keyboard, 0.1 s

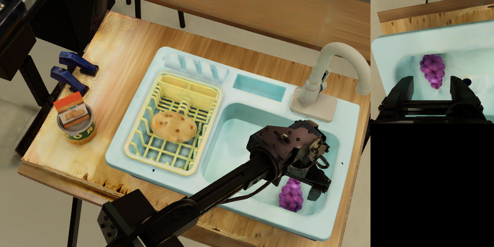R 178 733 275, 13 99 -5, -87 14 47, 51. Camera 798, 0 89 47, 100 0 0

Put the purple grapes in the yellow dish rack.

> f1 w1
